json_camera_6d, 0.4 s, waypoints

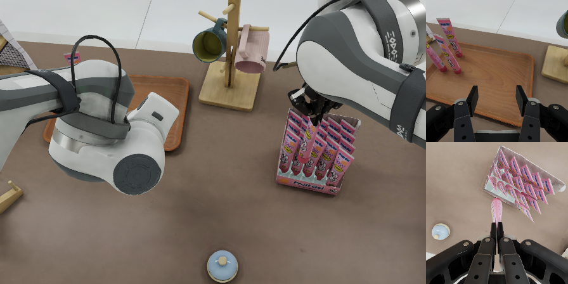R 198 -46 736, 3 57 82, 97 -22 11, 4. L -169 -71 885, -16 -35 92, 98 -15 12, 57. Camera 851, -1 -57 -82
{"right": {"position": [0.198, -0.046, 0.736], "rotation": [-0.246, -0.793, 0.557, 0.969, -0.222, 0.112], "gripper": 0.004}, "left": {"position": [-0.169, -0.071, 0.885], "rotation": [-0.101, -0.926, -0.364, 0.981, -0.153, 0.117], "gripper": 0.057}}

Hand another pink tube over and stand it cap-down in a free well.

{"right": {"position": [0.228, -0.024, 0.739], "rotation": [-0.465, -0.726, 0.507, 0.885, -0.401, 0.237], "gripper": 0.000}, "left": {"position": [-0.226, -0.077, 0.924], "rotation": [-0.164, -0.906, -0.391, 0.950, -0.252, 0.184], "gripper": 0.058}}
